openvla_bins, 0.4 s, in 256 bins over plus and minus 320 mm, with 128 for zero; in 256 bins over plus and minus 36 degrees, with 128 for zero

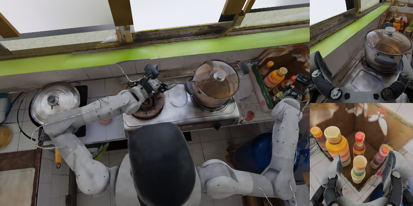R 745 -84 1019, 61 -55 58, 79 52 -33, 75. L 66 -141 940, 79 -57 22, 61 73 -31, 126. Camera 1207, -2 -38 -93

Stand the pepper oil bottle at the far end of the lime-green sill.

129 129 135 129 127 128 145 128 128 128 128 128 128 255
